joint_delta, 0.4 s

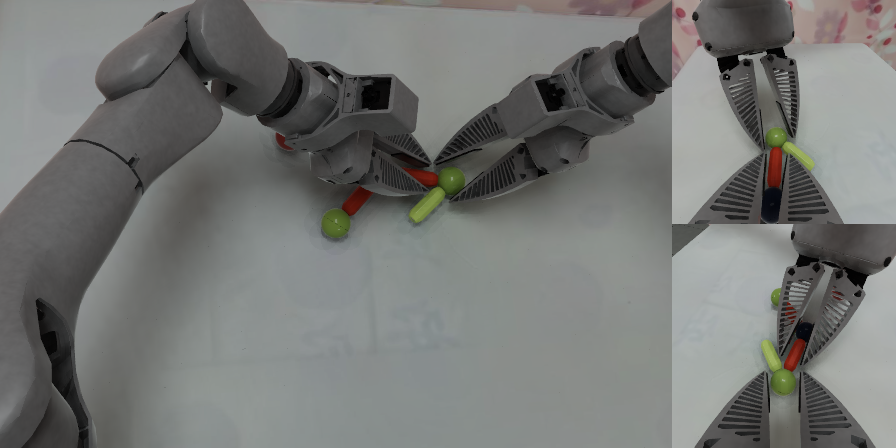R joints 27 -38 -110 -60 36 9 60, 521 -103 30, -13 50 -86, 97 25 1, 41. L joints -10 22 83 -47 -27 -5 -64, 526 -58 31, -13 -67 -73, -98 20 0, 25. Camera 285 132 799, 23 -11 -97, -8 -99 9

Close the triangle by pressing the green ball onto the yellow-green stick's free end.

R502498498490497491496507 L500501500498500503502502
